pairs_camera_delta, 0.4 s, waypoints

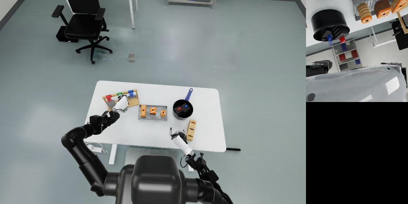R 165 186 971, -7 -60 80, -94 -23 -25, 81, tips -50 85 194, -51 195 179, -63 128 153, -84 130 144, -104 131 134. L -246 -8 1109, -28 -9 95, 88 -41 22, 33, tips 39 124 192, 44 184 194, 56 130 159, 76 134 150, 96 137 141. Camera 1147, 2 -43 -90

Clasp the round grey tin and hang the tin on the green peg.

R: position x=+0 y=+0 z=+0 grip=-1 thumb thumb_x=+0 thumb_y=-1 thumb_z=+0 index index_x=+0 index_y=+1 index_z=+0 | L: position x=-4 y=-11 z=+10 grip=-33 thumb thumb_x=+0 thumb_y=+0 thumb_z=+0 index index_x=+0 index_y=+0 index_z=+0
